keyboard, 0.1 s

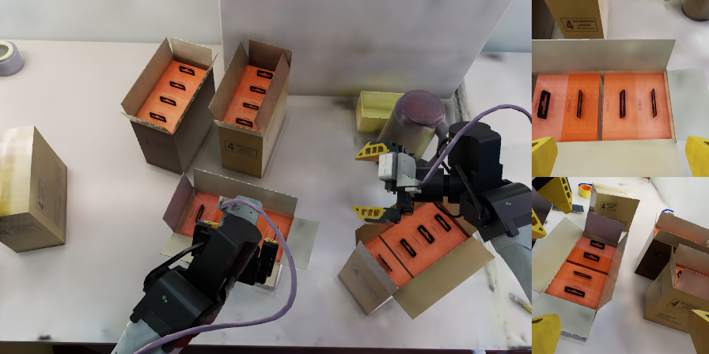R 183 647 350, -91 35 21, 10 -31 95, 84. L -21 708 272, 22 69 69, 96 -1 -29, 84. Camera 1022, 3 87 48, 100 -3 0

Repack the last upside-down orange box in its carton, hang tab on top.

-
